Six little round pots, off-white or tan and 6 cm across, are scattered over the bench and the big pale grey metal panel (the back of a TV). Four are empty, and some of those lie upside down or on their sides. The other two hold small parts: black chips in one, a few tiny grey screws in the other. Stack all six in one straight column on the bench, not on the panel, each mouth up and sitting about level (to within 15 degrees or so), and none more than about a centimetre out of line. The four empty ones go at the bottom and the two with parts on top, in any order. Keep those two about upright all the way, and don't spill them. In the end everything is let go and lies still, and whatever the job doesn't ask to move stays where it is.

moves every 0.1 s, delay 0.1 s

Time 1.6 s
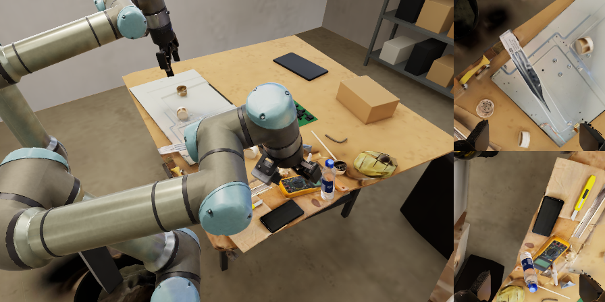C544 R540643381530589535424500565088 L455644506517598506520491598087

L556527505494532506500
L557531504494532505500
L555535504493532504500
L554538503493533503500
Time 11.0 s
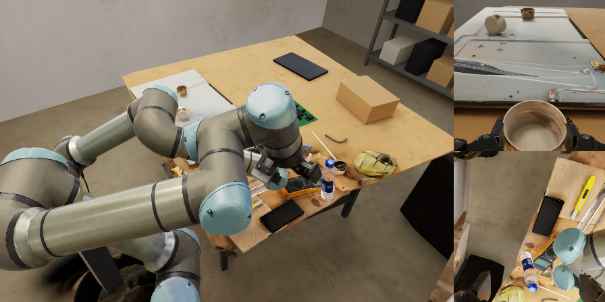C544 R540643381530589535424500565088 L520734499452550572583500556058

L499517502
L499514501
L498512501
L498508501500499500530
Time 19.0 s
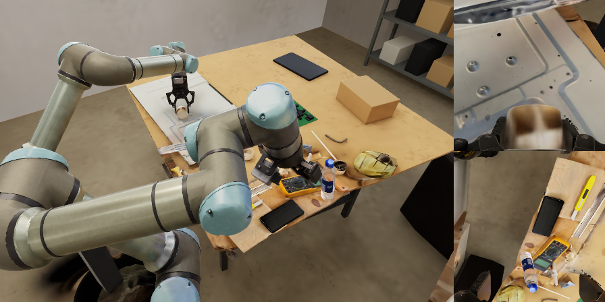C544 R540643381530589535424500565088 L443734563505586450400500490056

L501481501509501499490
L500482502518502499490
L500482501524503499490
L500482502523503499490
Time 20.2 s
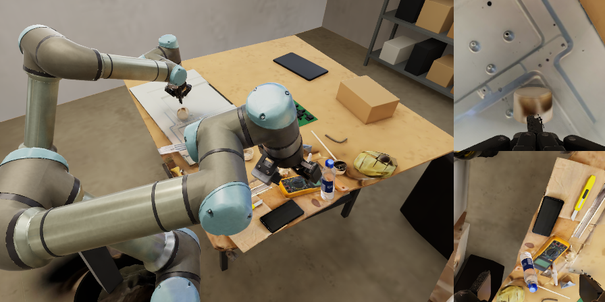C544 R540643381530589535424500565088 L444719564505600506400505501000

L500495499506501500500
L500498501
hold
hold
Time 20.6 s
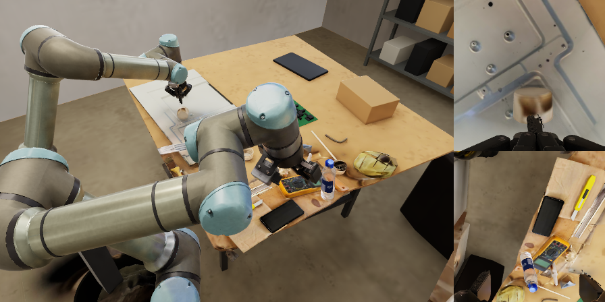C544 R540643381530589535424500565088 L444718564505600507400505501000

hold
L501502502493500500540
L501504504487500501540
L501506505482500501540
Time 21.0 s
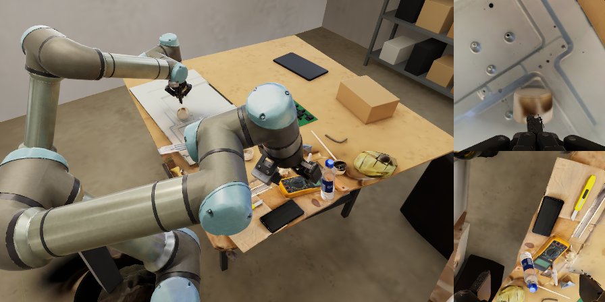C544 R540643381530589535424500565088 L444719565505600503400505500006

L500507504482500502540
L500507505481500501540
L501507505481500501540
L501506505481500501539
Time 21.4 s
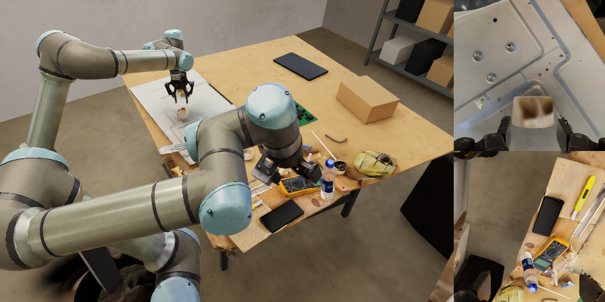C544 R540643381530589535424500565088 L444721566503598479400503499054

L501506505481500502527
L500506505482500502515
L500507505482500501500
L500509500488500501500
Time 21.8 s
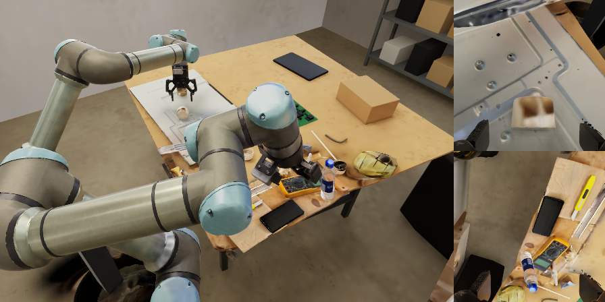C544 R540643381530589535424500565088 L444723568501590457400501499087

L500510497495500500500
L500512492
L501511493
L501510493
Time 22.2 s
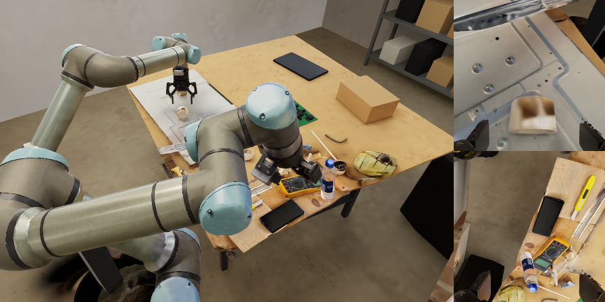C544 R540643381530589535424500565088 L444727567501587450400500499087

L501510493
L501510492
L501510492
L501510492
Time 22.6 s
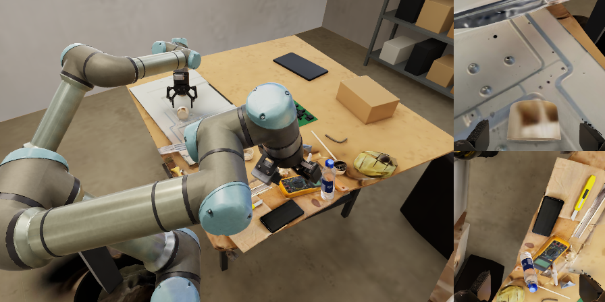C544 R540643381530589535424500565088 L444732565501587451400500499087

L501510493
L501507495500500500460
L500504497500500500460
L501500498500500500460
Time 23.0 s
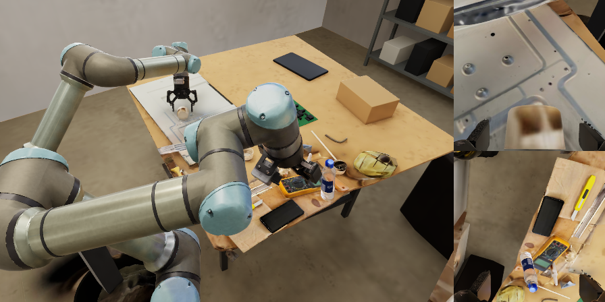C544 R540643381530589535424500565088 L444735563501587450400500499079

L501499498500500500460
L501498499500500500460
L500498499500500500460
L500493499500500500460
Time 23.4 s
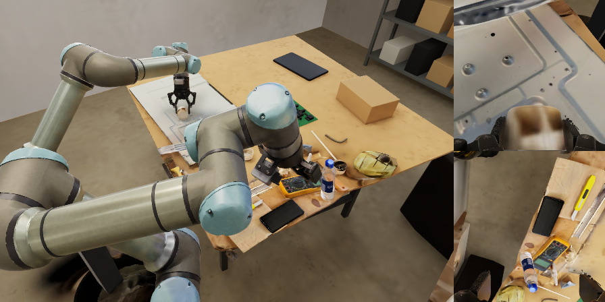C544 R540643381530589535424500565088 L444735563501587450400500499058

L500487500
L500482500
L501481500
L501482500509501499490
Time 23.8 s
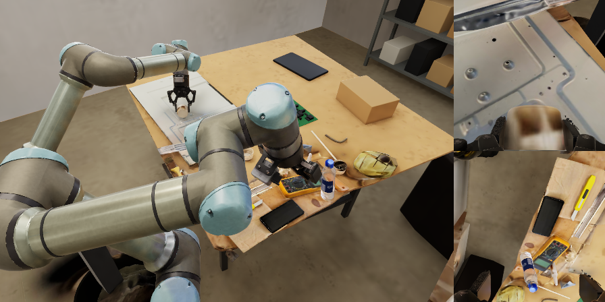C544 R540643381530589535424500565088 L444732562501587450400500499058

L501482501517502498490
L500483501523502498490
L500483501523502498490
L500483501523502498490
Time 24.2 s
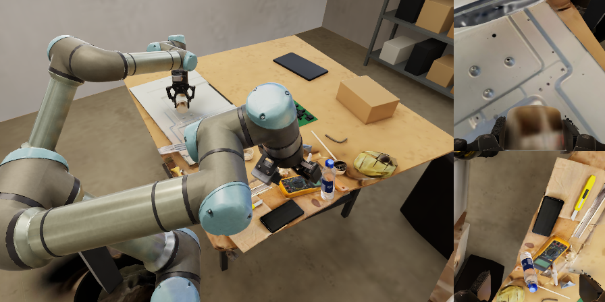C544 R540643381530589535424500565088 L444726563502595469400502501058

L500482501523503498490
L500482501523503498490
L501483501523502499490
L501483501523502498490
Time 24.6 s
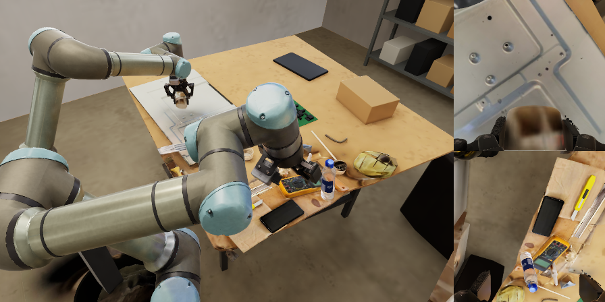C544 R540643381530589535424500565088 L444720564504600497400504505058

L501483501523502498490
L500488500515502499490
L500494500506501500490
hold
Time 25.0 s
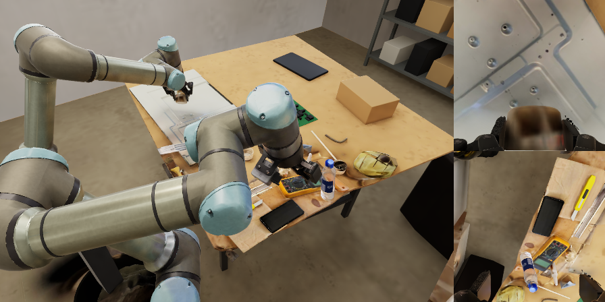C544 R540643381530589535424500565088 L444715564506598521400504508058

hold
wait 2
L504502498501500501490
L516507494504500503490
L534513487508500505490
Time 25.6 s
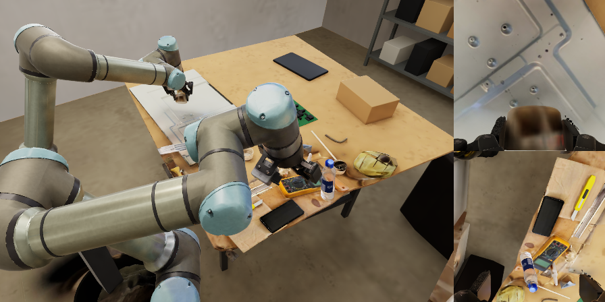C544 R540643381530589535424500565088 L445715564505598521400504508058

L552519479512501507490
L567521470516502508490
L578520460520502507490
L585517449524503505490
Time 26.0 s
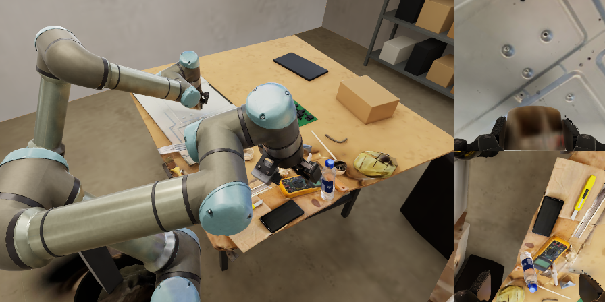C544 R540643381530589535424500565088 L465721556498593537401494510058

L588513438527504501490
L587507429528505498490
L582502421527505495490
L574497417525506492490
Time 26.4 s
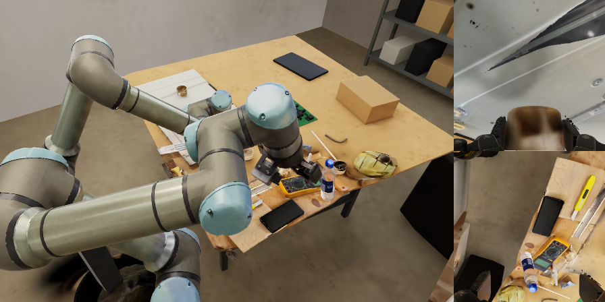C544 R540643381530589535424500565088 L492725537498578562401489511057

L562494418522507490490
L548492427518506490490
L534493441514505491490
L521496462509503494490
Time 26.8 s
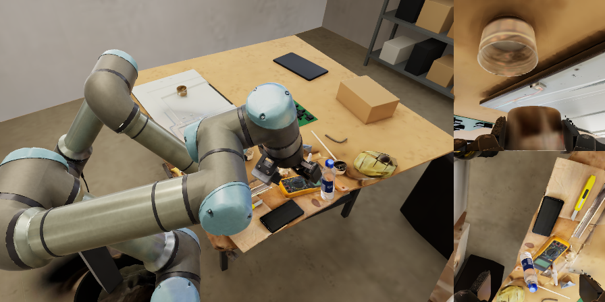C544 R540643381530589535424500565088 L518722506513555582402497517057

L508499483504502497490
L502500496
hold
hold
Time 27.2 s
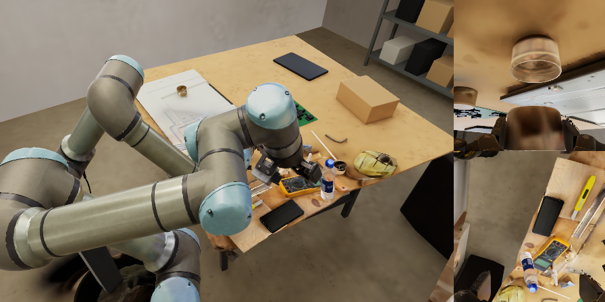C544 R540643381530589535424500565088 L521722499517550585402500519057

hold
L499504499
L499509498
L499513498
L499513498
L498513498
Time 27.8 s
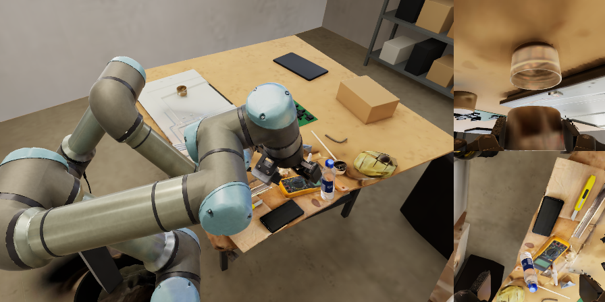C544 R540643381530589535424500565088 L521725498517550585402500519057

L498513498
L499514498
L499513499
L499512499
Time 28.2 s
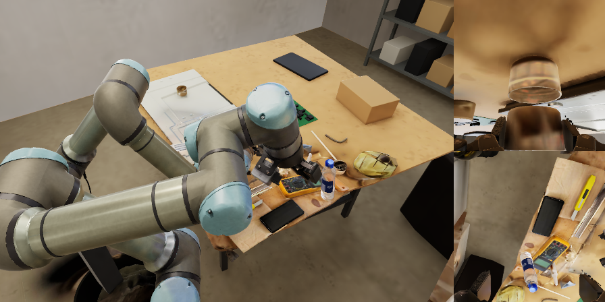C544 R540643381530589535424500565088 L521729498517550585402500519057

L499509499
L499506499500500500530
L499503499500500500530
L500501500500500500530
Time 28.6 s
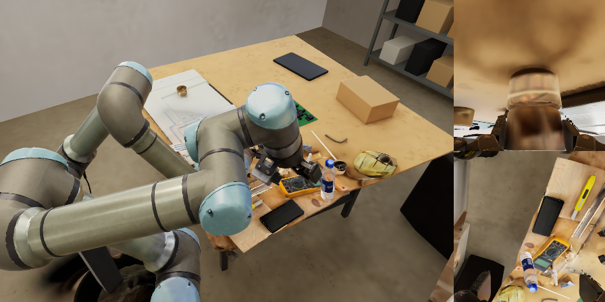C544 R540643381530589535424500565088 L520732498517550585402500519061

L500501500500500500524
L500495500500500500512
L500489500
L500483500
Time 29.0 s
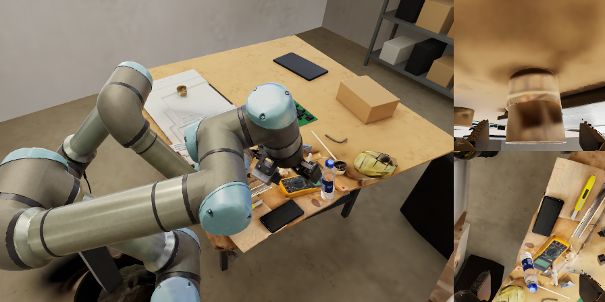C544 R540643381530589535424500565088 L520732498517550585402500519087

L500483500
L500482500
L500483500
L501482500
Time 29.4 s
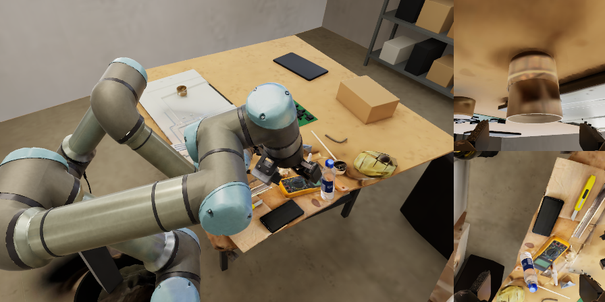C544 R540643381530589535424500565088 L520726498517550585402500519087

L501483500
L501482500
L500482500
L500488500
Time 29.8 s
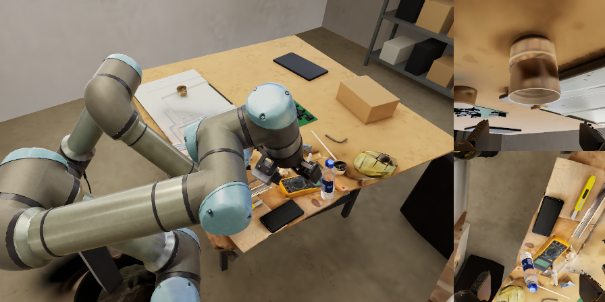C544 R540643381530589535424500565088 L520720498517550585402500519087

L500494500
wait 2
L499500506499499500500
L496502526497495501500
L489506554494491502500
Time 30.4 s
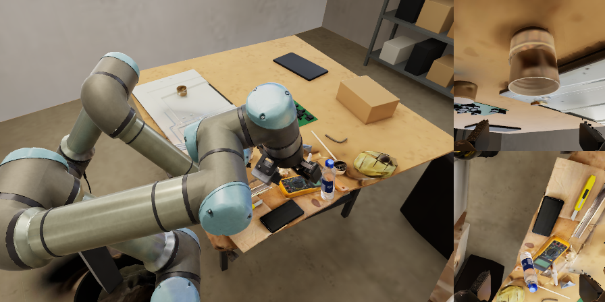C544 R540643381530589535424500565088 L520718499516551585402500518087

L480510583491486502500
L467513606489482502500
L453513623486479501500
L437514634485477500500
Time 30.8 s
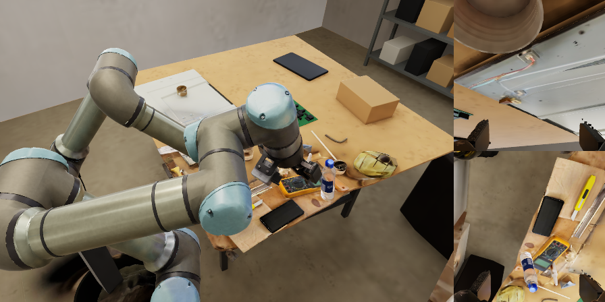C544 R540643381530589535424500565088 L512721530500560580400499500087

L421512637484476498500
L444508588490484499500
L435506584490484498500
L422506587489483496500
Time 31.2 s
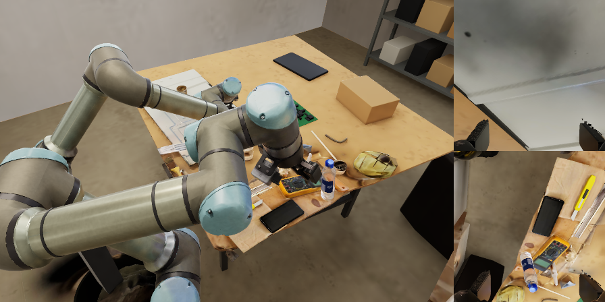C544 R540643381530589535424500565088 L489724571482573566403498475087

L429504578491485496500
L428504565491486496500
L424503561492486496500
L403502575490483494500
